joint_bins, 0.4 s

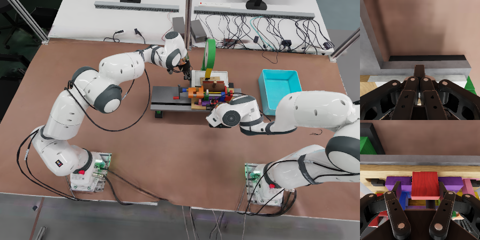R joints 32 -9 13 -153 -76 156 -68, 366 -206 172, 61 3 -79, -5 100 0, 64. L joints -41 47 1 -72 -19 129 -121, 574 -43 141, 0 -31 -95, 100 1 -1, 1. Camera -163 -22 1113, 41 2 -91, 7 -100 1

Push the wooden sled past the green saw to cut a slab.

126 124 126 124 125 131 128 186 126 134 129 138 128 124 125 1
